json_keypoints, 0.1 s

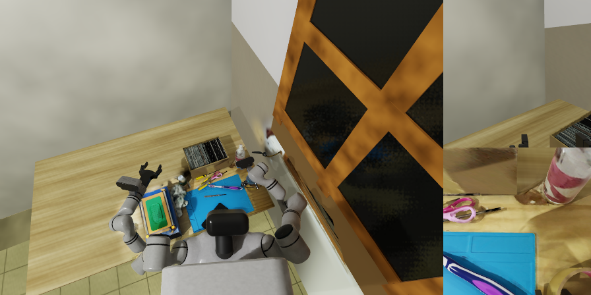R 404 -147 31, 25 9 -96, 34 -94 1, 29. L 418 329 276, 93 -24 -27, -26 -96 -4, 64. Camera -171 -7 1317, 54 -1 -84, -5 -100 -3
{"right": {"points": [374.2, -157.5, 146.3, 395.8, -124.2, 30.5, 412.6, -170.1, 30.7]}, "left": {"points": [305.8, 358.3, 308.7, 406.5, 288.6, 274.3, 428.6, 369.8, 277.6]}}

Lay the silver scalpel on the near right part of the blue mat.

{"right": {"points": [368.8, -159.4, 166.5, 390.3, -126.0, 50.7, 407.3, -172.2, 50.9]}}
